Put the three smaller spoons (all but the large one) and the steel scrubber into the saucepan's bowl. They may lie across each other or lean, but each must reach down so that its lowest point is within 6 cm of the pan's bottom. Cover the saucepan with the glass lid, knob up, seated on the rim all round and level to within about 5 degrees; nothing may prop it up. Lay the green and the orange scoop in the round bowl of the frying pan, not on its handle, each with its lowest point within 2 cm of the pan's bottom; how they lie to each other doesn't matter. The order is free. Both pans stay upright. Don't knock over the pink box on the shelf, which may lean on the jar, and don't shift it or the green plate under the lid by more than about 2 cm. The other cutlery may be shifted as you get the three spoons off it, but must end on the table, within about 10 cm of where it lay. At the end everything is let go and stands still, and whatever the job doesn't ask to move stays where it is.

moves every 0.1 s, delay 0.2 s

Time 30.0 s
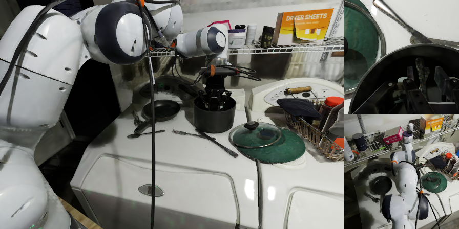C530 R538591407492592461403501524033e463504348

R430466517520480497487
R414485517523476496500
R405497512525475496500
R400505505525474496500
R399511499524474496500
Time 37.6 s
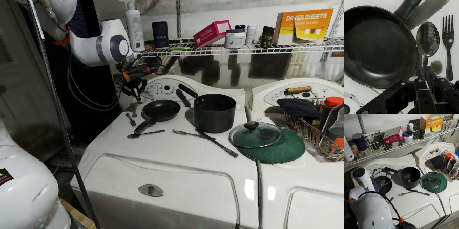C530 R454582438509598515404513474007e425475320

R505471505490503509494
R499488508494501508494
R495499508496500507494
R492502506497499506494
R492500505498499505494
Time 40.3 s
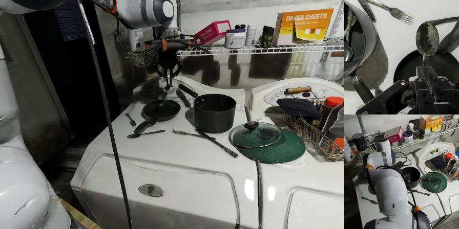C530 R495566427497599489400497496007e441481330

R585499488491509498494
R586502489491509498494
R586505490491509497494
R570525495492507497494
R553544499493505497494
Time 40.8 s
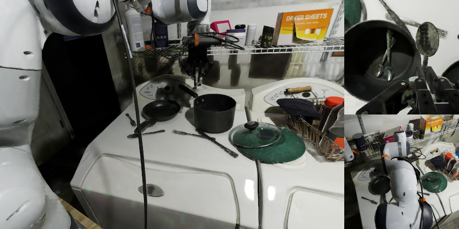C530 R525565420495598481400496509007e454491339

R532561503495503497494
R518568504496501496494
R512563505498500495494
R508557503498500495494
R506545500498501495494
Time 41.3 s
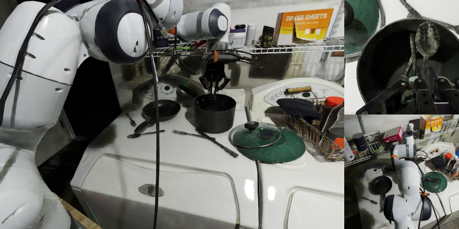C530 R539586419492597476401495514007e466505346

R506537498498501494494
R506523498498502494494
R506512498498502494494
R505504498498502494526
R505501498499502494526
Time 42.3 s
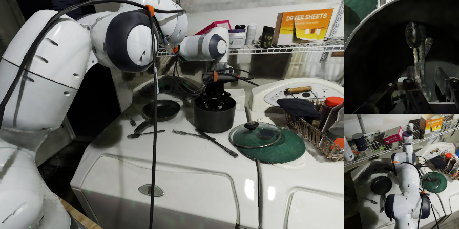C530 R541600419494597475401498514033e467508348

R499497498
R499498498
hold
hold
hold
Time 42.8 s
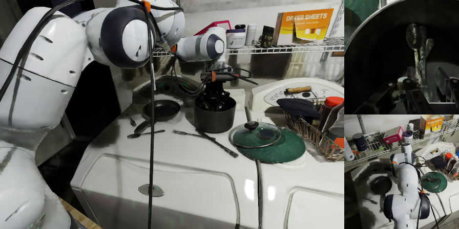C530 R541599419496597475401500515033e466507348

R501501501
R501501502
hold
hold
hold
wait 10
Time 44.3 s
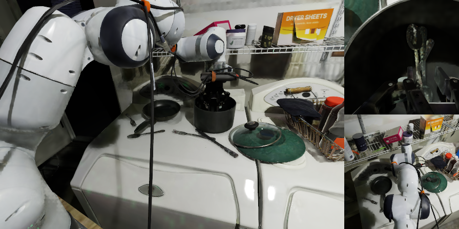C530 R541599419497597475401500515033e466507348

R499486500
R499472500
R498449499
R496431497
R496418498501500501500
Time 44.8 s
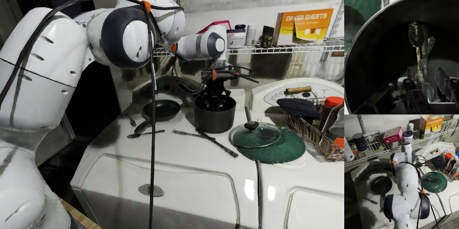C530 R542596420497597475401501515033e466507348

R496412499504500500500
R501414505513503497532
R504418509520505495532
R508427511527507492529
R512434512531509490520
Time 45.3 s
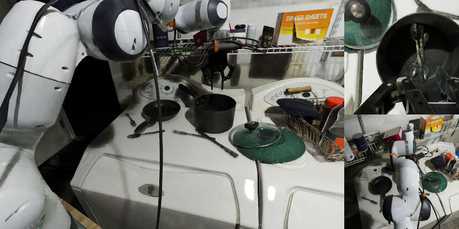C530 R544568422501598482402504518040e463502345

R510442510532511490511
R506446508532512490500
R503448508533512490500
R502449508533512490500
R502450507533512490500
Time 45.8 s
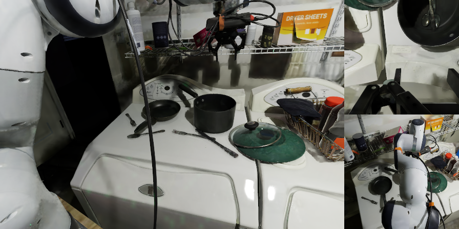C530 R555539432518595526406509532065e456489333

R502450507533512490500
R505449511533512490500
R508447516532512490500
R511450526526510492500
R514453535521508494500
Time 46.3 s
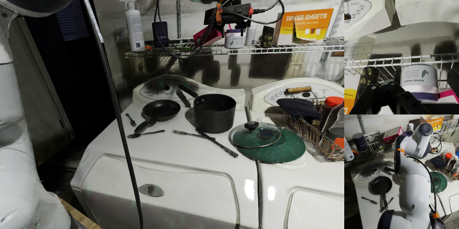C530 R561519440536573558412506547065e450482325

R514464539513505497500
R515472544508503499500
R514484533505501500500
R511493521
R508499510
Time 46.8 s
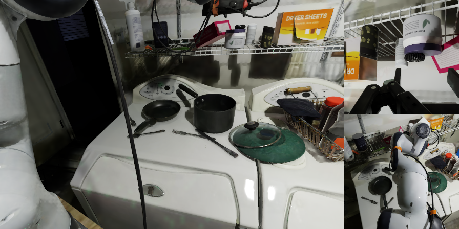C530 R565503451545557569416500554065e451484328

R504500504
hold
hold
hold
hold
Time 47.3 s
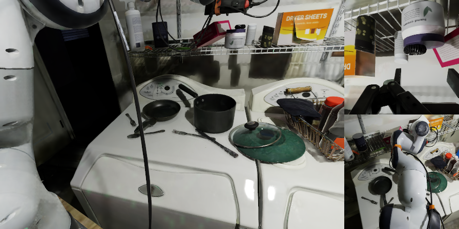C530 R567501456545555570416499555065e454487332

R500502499
hold
hold
hold
hold
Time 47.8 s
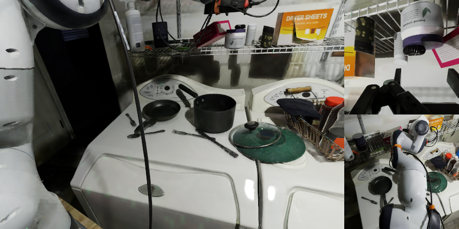C530 R567502455545556570416499555065e454487332

hold
R505506506
R510513512
R516520520
R520524525
R522522526
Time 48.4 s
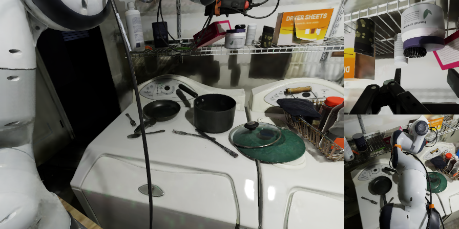C530 R568504457545556569416499555065e456489333

R522518525
R520513522
R517509520
R515508519
R515507518
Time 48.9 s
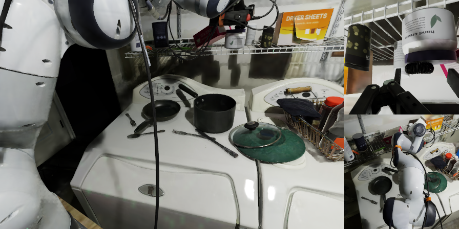C530 R574514465545557569416499555065e462498341

R512504513
R509501508
R507498503501501499460
R505497500500501499460
R504497499500501500460
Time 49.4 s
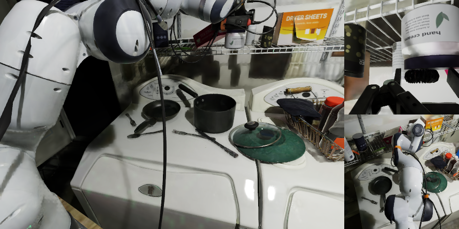C530 R577516470545556569416500554063e466504345

R502499499500500500460
R499500502501500501460
R497501504501499501465
R498501503501499501465
R499501502501500501465
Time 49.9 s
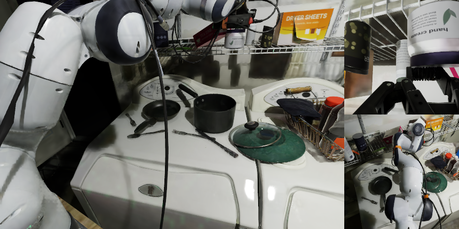C530 R578515469546556569417501555036e466504345

hold
R501501499
R501501498
R501501498
R498493493
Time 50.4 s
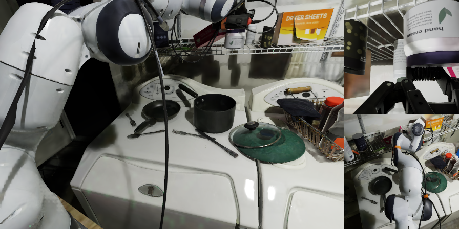C530 R578515470546556569417500555036e466504345

R496485488
R491480479
R486476470
R478477456
R472479445
R470484443498498499490
R470488445497498498490
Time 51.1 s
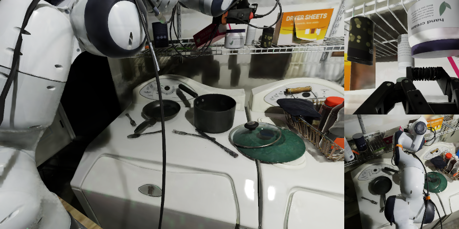C530 R577509464546555570417497556036e464499341

R474495459497498497490
R480499472498499497490
R485502483499499497490
R490503488499499497490
R494501490499499497490
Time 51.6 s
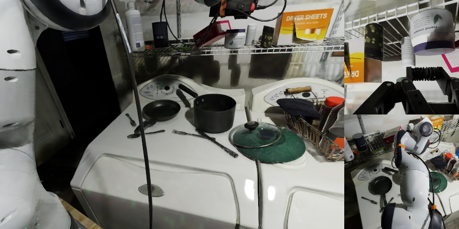C530 R571505452545557569417497556036e456487331

R496498490499499497490
R496498491
R496501494
R497503497
R499504500
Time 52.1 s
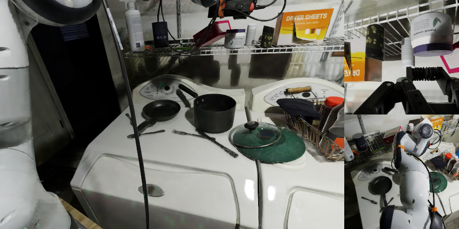C530 R569504449545556569417500555036e453485329

R500503501
R502501502
R502499501
R502499501
R502499502
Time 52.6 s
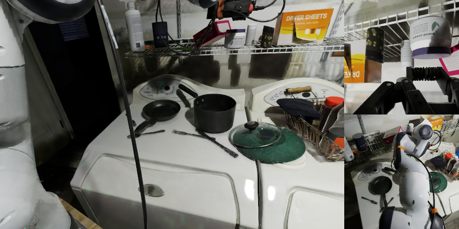C530 R569505449545557569416500555036e452484328

R502499502
R502499502
R502499502
R502499502
R502499502
R496509497497501502490
R491520491493503505490
R482538482487505510490
R473552473482507515490
R467559465479509517490
R462561459477510518490
R461562456476511519490
R461563454476512519490
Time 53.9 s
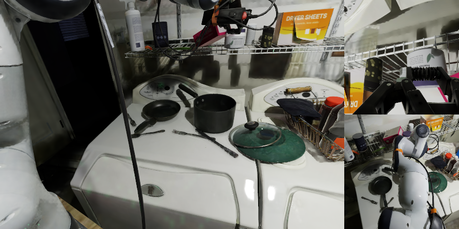C530 R563520445539572557418498558036e451484328

R465565455476513519490
R468566457477513518490
R472568461478514518490
R476570465478514517490
R481572470479515517490
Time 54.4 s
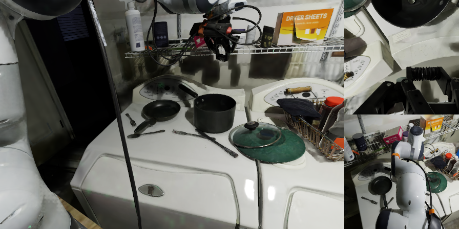C530 R549544432522592531425496566036e450483328

R484573473479515517490
R490569478482514513490
R495565483485512510490
R500561488489509505490
R502559491492507502490
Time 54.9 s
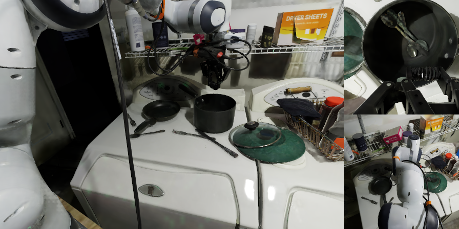C530 R541571424503600508435495576036e455489334

R503554493495506500490
R504552494496505498490
R502544493497504498490
R501537493497504497490
R501522493497504497490
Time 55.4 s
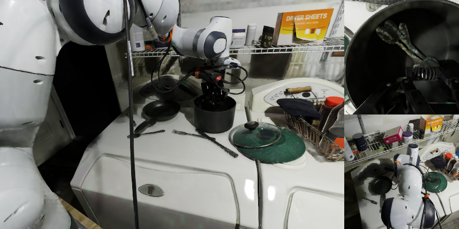C530 R541595423497600502438497578036e460495340

R501511493497504497490
R501503492497504497519
R502499492497504497519
R501499492497504498519
R501499492497504498512
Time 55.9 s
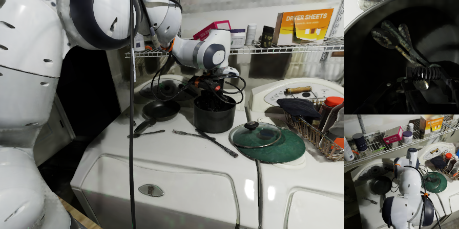C530 R541601423498600502438497578039e461497341

R500499492498503498500
R499499493498502498500
R499499495
R499498496
R499498498
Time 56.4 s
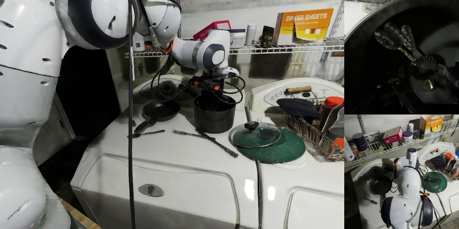C530 R541601422500600500441500580055e461497342

hold
hold
hold
hold
hold
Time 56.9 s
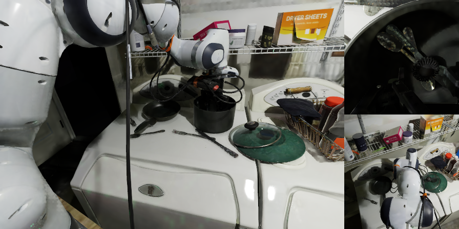C530 R541601421500600500441500581055e460496341

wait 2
R501487501
R501474501
R500452501
R499434500
R506427492499507502518
R513428485499514502518
R523450475499524502515
